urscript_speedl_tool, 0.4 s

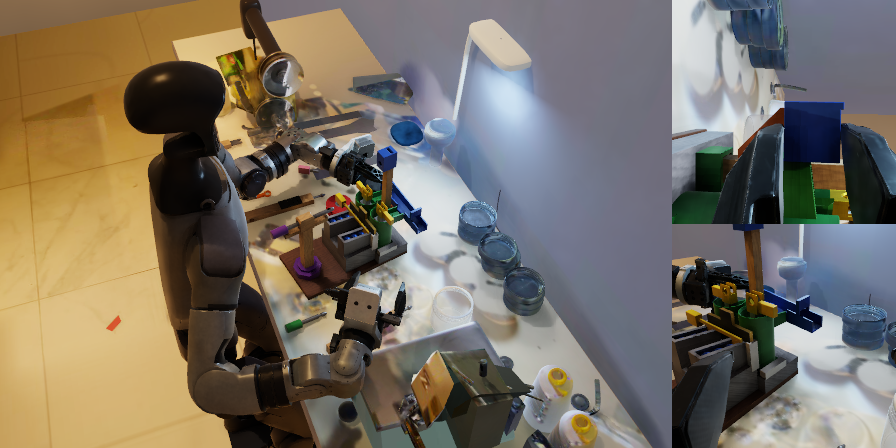R 71 854 635, 32 2 95, 95 0 -32, 69. L 96 930 932, 84 6 -54, 4 -100 -6, 22. Camera 1028, 0 75 67, 100 0 0

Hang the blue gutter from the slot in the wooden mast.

speedl(in_tool([0.000, 0.000, 0.000, 0.00, 0.00, 0.00]), a=5) # right
rq_move(35) # right
speedl(in_tool([-0.005, 0.000, -0.002, -0.01, 0.01, -0.01]), a=5) # left
rq_move(255) # left
